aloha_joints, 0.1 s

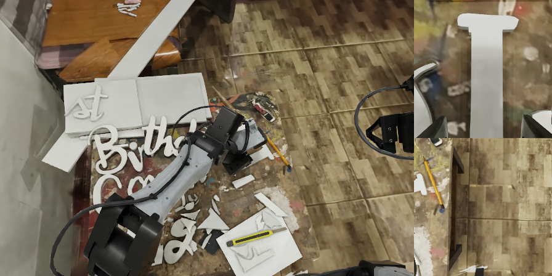R joints -12 77 99 -84 -7 -11, 277 -352 312, 48 1 -88, 0 -100 -1, 98. L joints -43 130 102 -33 19 23, 368 -97 58, 13 -54 -83, -95 -32 7, 46. Camera 91 54 800, 43 -7 -90, -17 -99 0
[-0.744, 2.265, 1.779, -0.580, 0.323, 0.400, 0.47, -0.218, 1.349, 1.723, -1.460, -0.118, -0.188, 1.00]

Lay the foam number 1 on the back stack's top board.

[-0.764, 2.290, 1.806, -0.543, 0.329, 0.416, 0.47, -0.218, 1.349, 1.723, -1.460, -0.118, -0.188, 1.00]
